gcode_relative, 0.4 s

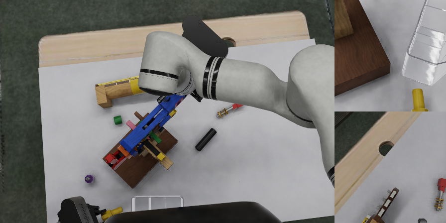R 361 -68 189, 16 -23 -96, -77 -64 2, 10. L 84 182 54, 12 -42 -90, -96 -28 0, 20. Camera 147 14 1018, 19 -2 -98, -11 -99 0

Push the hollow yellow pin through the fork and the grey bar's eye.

T1 G91 G1 X0.0 Y0.5 Z-0.9 A0.0 B0.0 C0.0 S0.0
T2 G91 G1 X14.9 Y25.2 Z17.9 A1.4 B-1.2 C-2.6 S0.0
